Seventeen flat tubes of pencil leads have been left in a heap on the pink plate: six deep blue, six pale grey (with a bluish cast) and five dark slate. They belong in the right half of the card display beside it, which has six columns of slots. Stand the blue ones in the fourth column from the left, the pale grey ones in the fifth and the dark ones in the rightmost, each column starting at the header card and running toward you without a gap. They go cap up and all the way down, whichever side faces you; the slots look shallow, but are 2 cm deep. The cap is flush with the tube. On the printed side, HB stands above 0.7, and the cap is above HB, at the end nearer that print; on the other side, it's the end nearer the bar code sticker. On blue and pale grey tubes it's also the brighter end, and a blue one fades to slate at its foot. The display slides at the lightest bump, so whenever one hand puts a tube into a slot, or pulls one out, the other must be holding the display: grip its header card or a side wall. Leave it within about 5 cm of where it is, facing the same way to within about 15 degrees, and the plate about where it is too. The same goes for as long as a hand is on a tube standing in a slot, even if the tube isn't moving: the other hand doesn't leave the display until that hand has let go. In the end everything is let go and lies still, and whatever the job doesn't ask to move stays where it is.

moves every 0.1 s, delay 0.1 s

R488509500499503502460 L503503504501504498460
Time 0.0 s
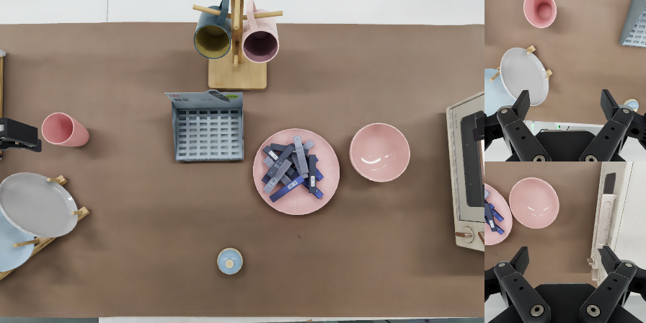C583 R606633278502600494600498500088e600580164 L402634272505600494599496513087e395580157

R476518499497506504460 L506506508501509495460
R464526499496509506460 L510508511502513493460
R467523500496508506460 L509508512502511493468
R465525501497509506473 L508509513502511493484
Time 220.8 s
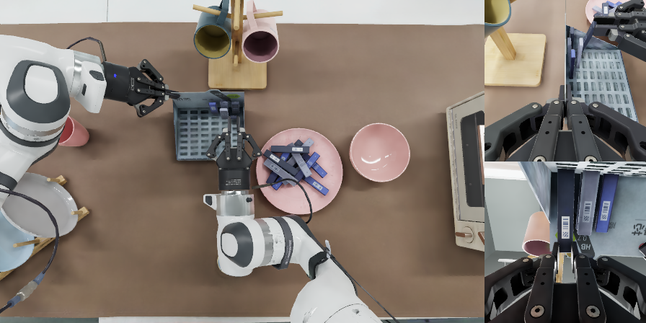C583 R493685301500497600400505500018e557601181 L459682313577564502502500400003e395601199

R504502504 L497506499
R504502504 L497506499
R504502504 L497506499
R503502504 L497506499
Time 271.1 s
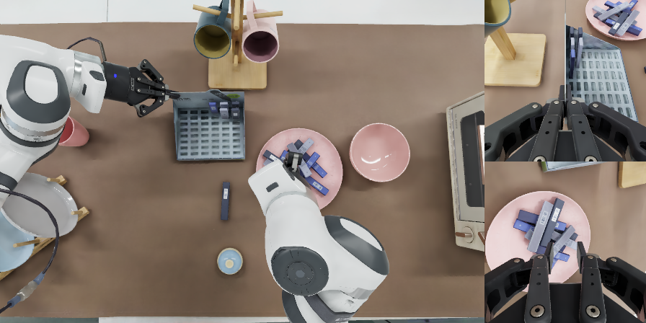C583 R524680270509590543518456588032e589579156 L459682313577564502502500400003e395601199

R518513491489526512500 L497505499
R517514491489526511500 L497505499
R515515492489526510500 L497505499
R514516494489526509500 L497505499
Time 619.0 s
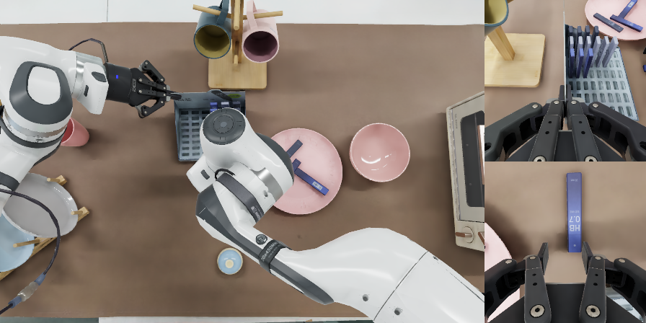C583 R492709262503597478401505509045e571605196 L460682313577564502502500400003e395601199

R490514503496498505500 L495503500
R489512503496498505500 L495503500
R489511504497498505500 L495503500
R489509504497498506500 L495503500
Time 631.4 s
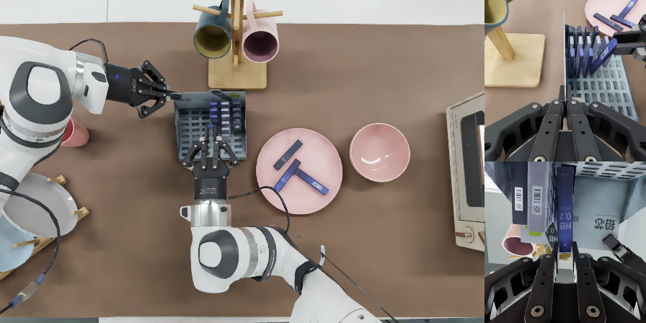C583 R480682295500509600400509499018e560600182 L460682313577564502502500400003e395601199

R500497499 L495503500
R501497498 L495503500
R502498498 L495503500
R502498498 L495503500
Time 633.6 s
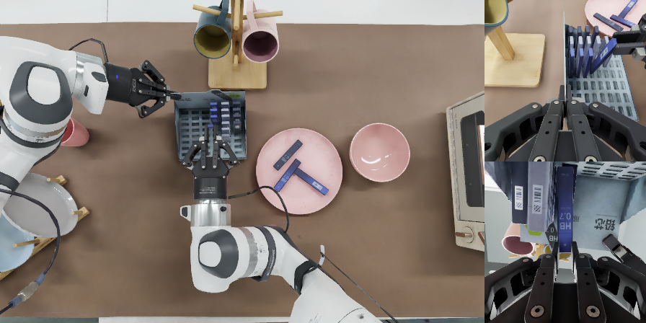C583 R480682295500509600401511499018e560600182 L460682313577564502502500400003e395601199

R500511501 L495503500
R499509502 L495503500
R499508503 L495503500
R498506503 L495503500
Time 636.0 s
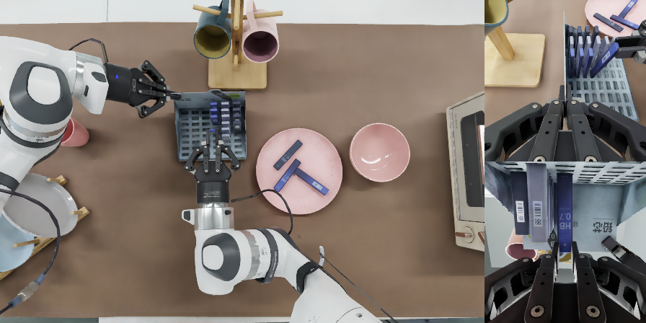C583 R481685293498509600400503498018e560600182 L460682313577564502502500400003e395601199

R503502504498500503490 L495503500
R503502503499500503490 L495503500
R503502503499500503490 L495503500
R502502502 L495503500
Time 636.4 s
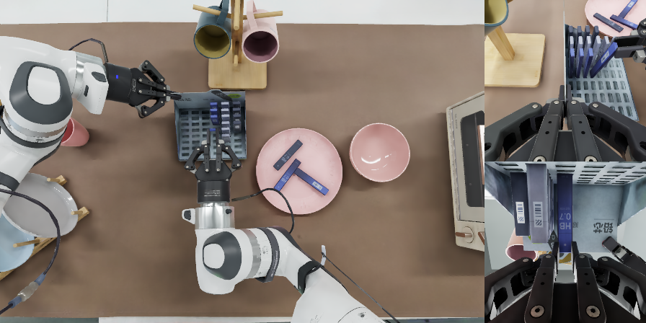C583 R481685293498510599400502498018e560600183 L460682313577564502502500400003e395601199

R502502502 L495503500
L495503500
L495503500
L495503500
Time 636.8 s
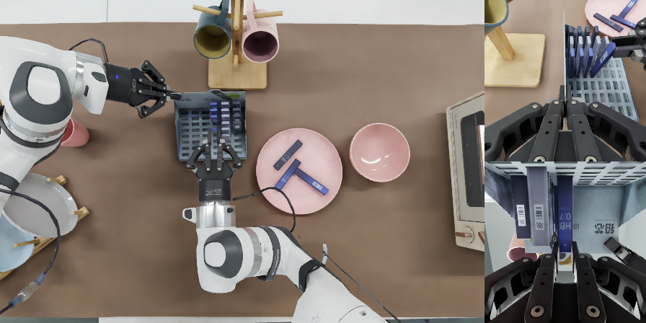C583 R481686294498511599400500498018e560600183 L460682313577564502502500400003e395601199

L495503500
L495503500
L495503500
L495503500
R501500504496500500490 L495503500
R501499508491500501490 L495503500
R501499511487500500490 L495503500
R500499514484501500490 L495503500
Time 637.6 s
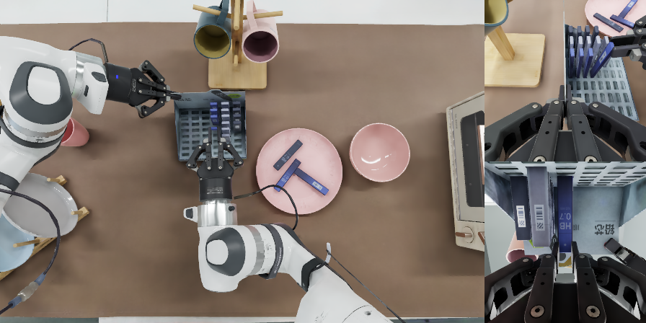C583 R482686295496514599400499496018e562599183 L460682313577564502502500400003e395601199

R499499511488503498514 L495503500
R499500507492503498514 L495503500
R498501503496503498514 L495503500
R497502501497503498509 L495503500
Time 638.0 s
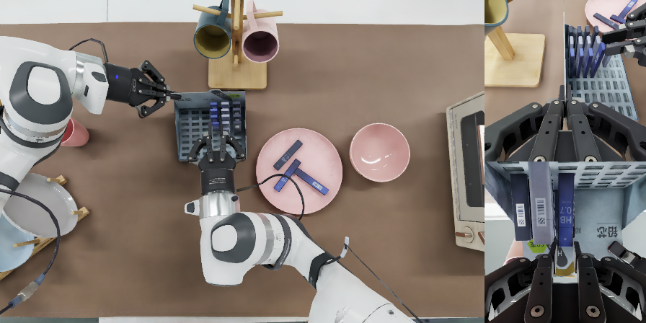C583 R483685297495524597400498495027e564598183 L460682313577564502502500400003e395601199

R496502500497503498500 L495503500
R495502500497503498500 L495503500
R494501500498502498500 L495503500
R494501500 L495503500
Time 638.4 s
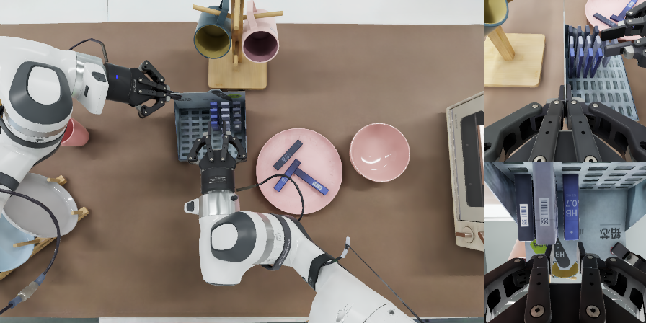C583 R483685297497525597400499497032e565598183 L460682313577564502502500400003e395601199

R496503501 L495503500
R498504502 L495503500
R499505502 L495503500
R499495490498501502500 L495503500
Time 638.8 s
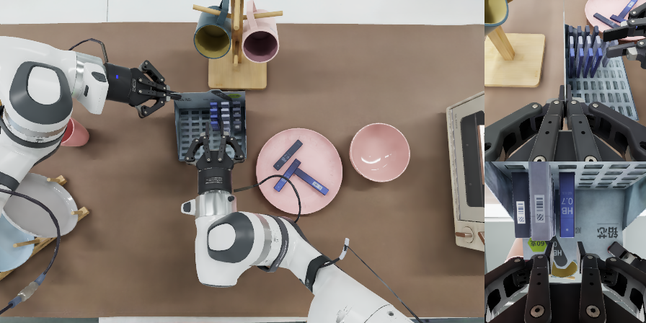C583 R482685297497526596400499497032e564598183 L460682313577564502502500400003e395601199

R500484478496502504500 L495503500
R502476473491503509500 L495503500
R506469472487505513500 L495503500
R515470475485506517500 L495503500
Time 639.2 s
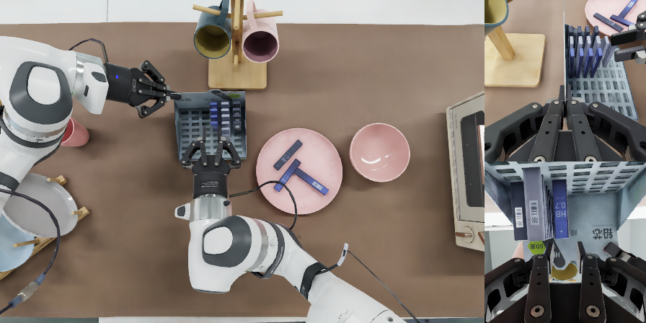C583 R480684293499533595400494501032e565597182 L460682313577564502502500400003e395601199

R524474479485507518500 L495503500
R532483481486509519500 L495503500
R536490480486511518500 L495503500
R537495479486512519500 L495503500
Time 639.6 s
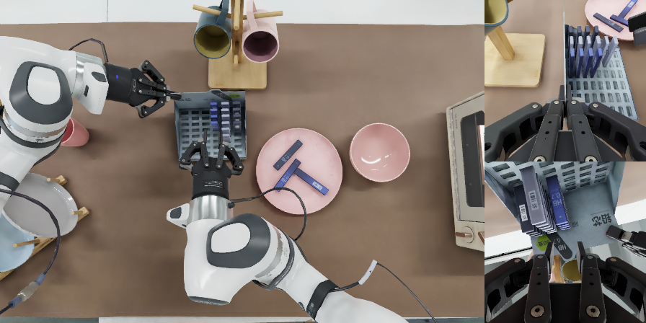C583 R483677290499548588404476512032e571591177 L460682313577564502502500400003e395601199

R537496478487513520500 L495503500
R538497478487515520500 L495503500
R539497478488516520500 L495503500
R539499478488517519500 L495503500
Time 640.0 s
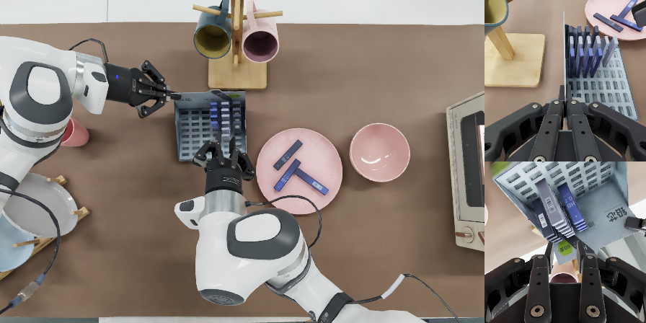C583 R490677287500561579412462529032e576588174 L460682313577564502502500400003e395601199

R539500478488518519500 L495503500
R539502478488519518500 L495503500
R539503478488520517500 L495503500
R539505478488521516500 L495503500
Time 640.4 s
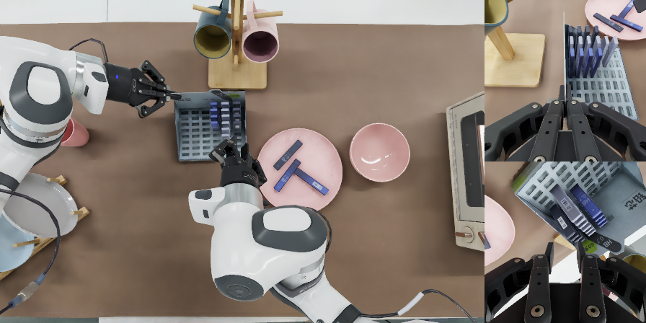C583 R497678284501572570426453549032e579585171 L460682313577564502502500400003e395601199

R538505477488521516500 L495503500
R538506477489522515500 L495503500
R538506478489522514500 L495503500
R539507478489523513500 L495503500
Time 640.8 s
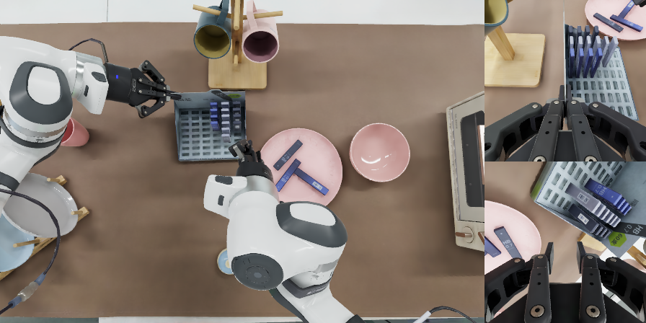C583 R505681281502581558446452569032e582584169 L460682313577564502502500400003e395601199

R539508478489524512500 L495503500
R540508478489524510500 L495503500
R541509478488525509500 L495503500
R541509478488526508500 L495503500
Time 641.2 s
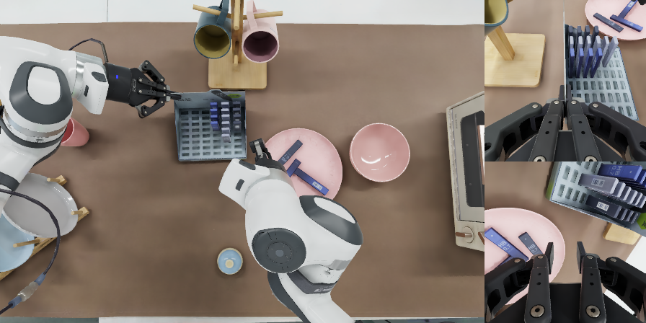C583 R512684278501589546468457584032e584583167 L460682313577564502502500400003e395601199

R542509478489527507500 L495503500
R542509479489527506500 L495503500
R542509478489528505500 L495503500
R541509478489528504500 L495503500
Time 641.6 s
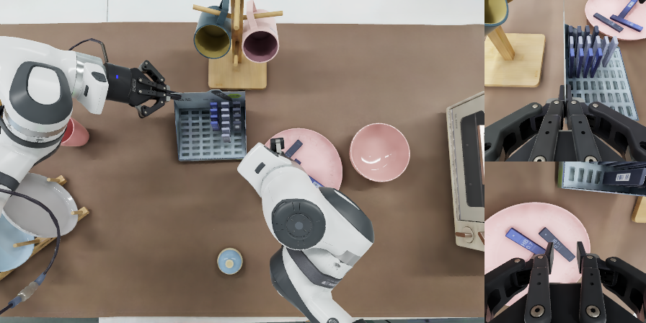C583 R519688275503595533492468594032e585583167 L460682313577564502502500400003e395601199

R541509478489529503500 L495503500
R540509479489529502500 L495503500
R540509480489529502500 L495503500
R539510481489529501500 L495503500
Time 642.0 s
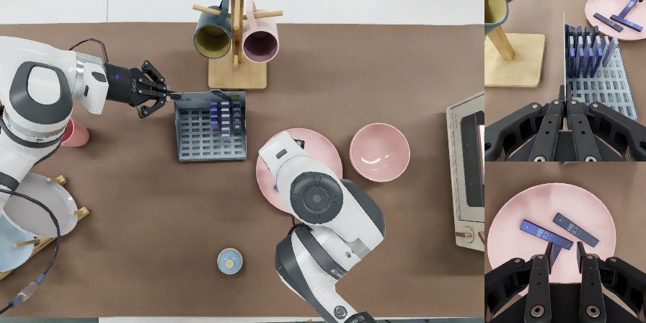C583 R527692271505598519517481597032e586583167 L460682313577564502502500400003e395601199

R538511482488530500500 L495503500
R537513482488530499500 L495503500
R535516484488530498500 L495503500
R529522488490526497500 L495503500
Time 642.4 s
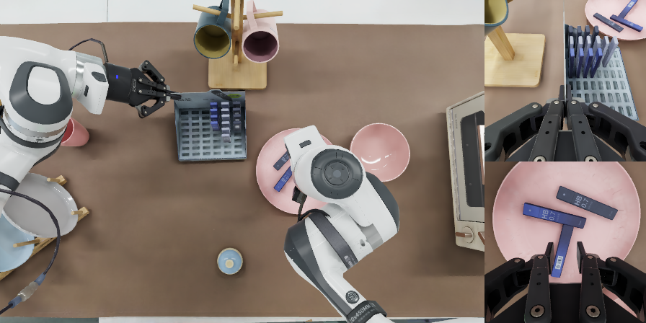C583 R537696267506600505542493591032e587583168 L460682313577564502502500400003e395601199

R523526491492522497500 L495503500
R517524494494516497500 L495503500
R512522495496512498500 L495503500
R509519496497508498500 L495503500
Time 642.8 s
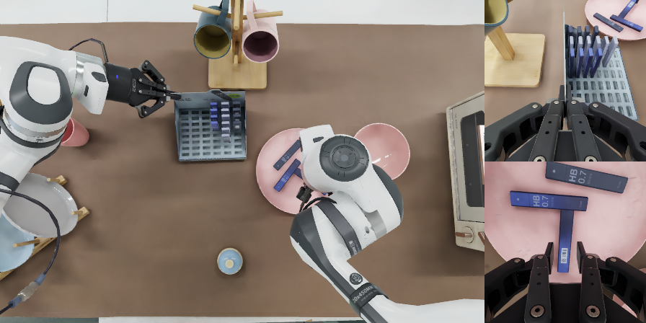C583 R542703265507600497556499583032e587584172 L460682313577564502502500400003e395601199

R507516497499507498500 L495503500
R507511499500506498500 L495503500
R507510500501506499500 L495503500
R507510500501505498500 L495503500
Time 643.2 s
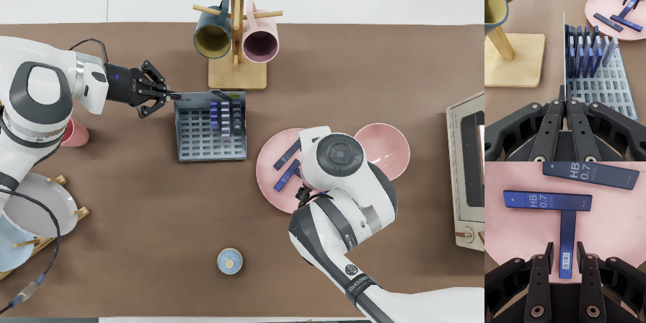C583 R542707264508600494558500582032e587585174 L460682313577564502502500400003e395601199

R508511499501505498500 L495503500
R508510499501505498500 L495503500
R508511499501505498500 L495503500
R509511498501505498500 L495503500
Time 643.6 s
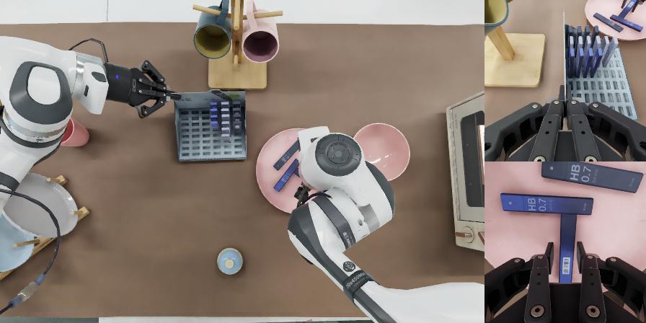C583 R542709264507600494558501582032e586586176 L460682313577564502502500400003e395601199

R509509498501505498500 L495503500
R510507498501505498500 L495503500
R510505498501505498500 L495503500
R510503498501505497500 L495503500
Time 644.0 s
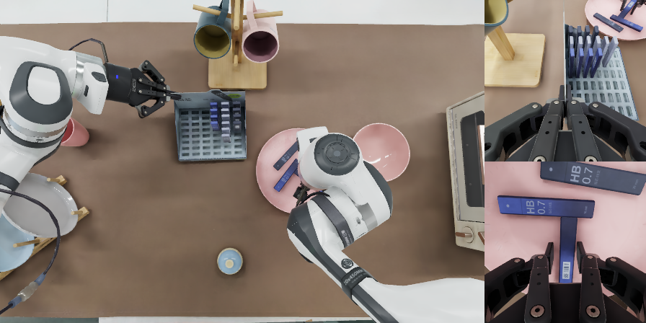C583 R541711264507600494558501582032e586586177 L460682313577564502502500400003e395601199

R510503498501505497500 L495503500
R510503498501505497500 L495503500
R509503497501504498500 L495503500
R508502497501502498500 L495503500
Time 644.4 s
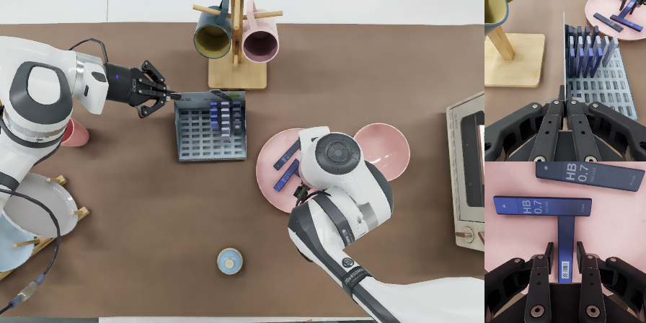C583 R542711264507600494560501580032e586586177 L460682313577564502502500400003e395601199

R505501497 L495503500
R503500499 L495503500
R503499499 L495503500
R503499499 L495503500
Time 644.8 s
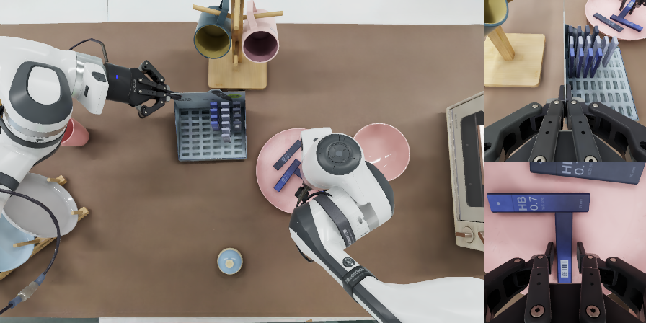C583 R543712264508599493562500579032e586586177 L460682313577564502502500400003e395601199

R503499499 L495503500
R503499499 L495503500
R503499499 L495503500
R503499499 L495503500
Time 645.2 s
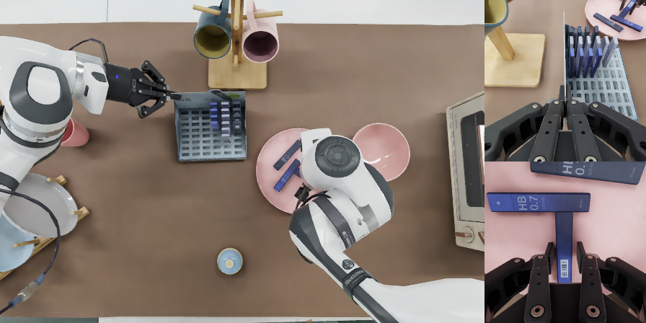C583 R543712264508600494561499579032e586586176 L460682313577564502502500400003e395601199

R502499499 L495503500
R501499499 L495503500
L495503500
L495503500
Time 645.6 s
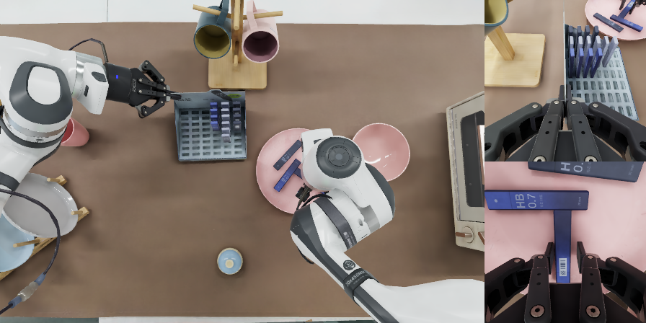C583 R544712264508600495561499579032e586586176 L460682313577564502502500400003e395601199

L495503500
L495503500
L495503500
L495503500
L495503500
L495503500
L495503500
R500499499500500500469 L495503500
R500499499500500500469 L495503500
R500499499500500500469 L495503500
R500500500500500500483 L495503500
